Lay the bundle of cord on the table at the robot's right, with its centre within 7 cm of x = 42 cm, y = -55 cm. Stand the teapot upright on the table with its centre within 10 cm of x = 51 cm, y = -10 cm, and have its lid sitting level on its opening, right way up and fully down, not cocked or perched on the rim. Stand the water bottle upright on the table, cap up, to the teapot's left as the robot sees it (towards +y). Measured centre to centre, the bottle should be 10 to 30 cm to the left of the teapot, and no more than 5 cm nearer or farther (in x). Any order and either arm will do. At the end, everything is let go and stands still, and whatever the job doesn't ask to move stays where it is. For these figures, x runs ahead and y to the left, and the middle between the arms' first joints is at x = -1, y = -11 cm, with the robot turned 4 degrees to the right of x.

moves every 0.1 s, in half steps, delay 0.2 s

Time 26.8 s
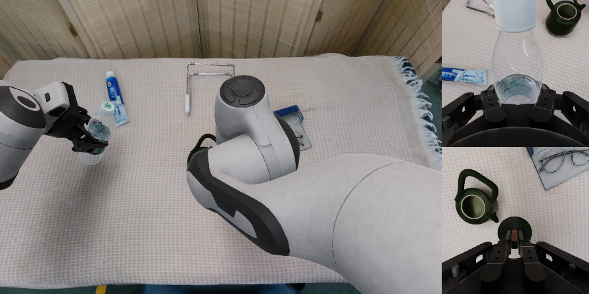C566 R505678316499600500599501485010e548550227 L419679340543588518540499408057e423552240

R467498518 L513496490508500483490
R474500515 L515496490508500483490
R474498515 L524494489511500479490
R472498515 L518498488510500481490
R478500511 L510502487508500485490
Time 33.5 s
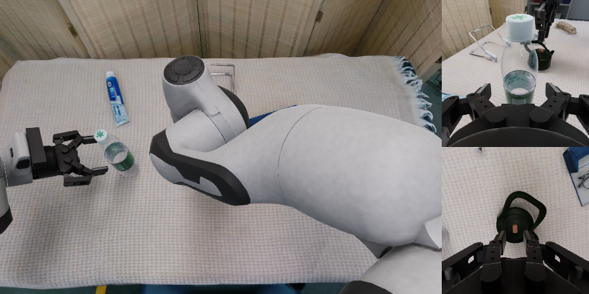C566 R484682329500600500599500485030e543560245 L422678326579550535541500409085e414554240

R501470496500500500540 L477484487
R501484494498500500536 L489492493
R501488496498500502527 L491494495
R500486498498498502519 L489494495
R501482496500498500510 L485492492
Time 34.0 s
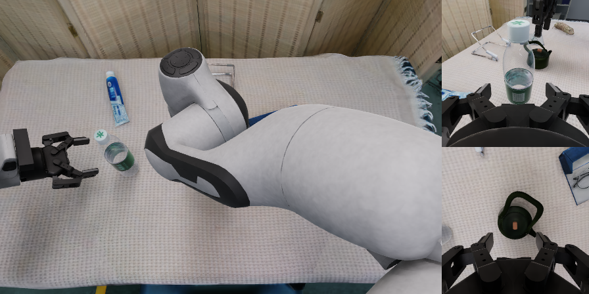C566 R484677329501600500599499484071e543558243 L418675324579550535541500409085e413553238

R501482494 L485492492
R501482494 L487492492
R501488496 L491494495
R501492496 L496496498
R501494496
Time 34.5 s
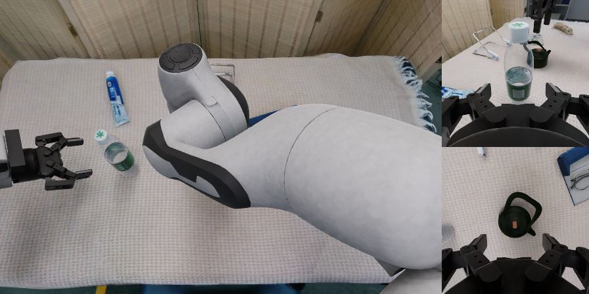C566 R484674329501600501599500485085e544558241 L415673322579550535541500409085e413553237

R501496496
R501494496
R501494496
R501496496
hold
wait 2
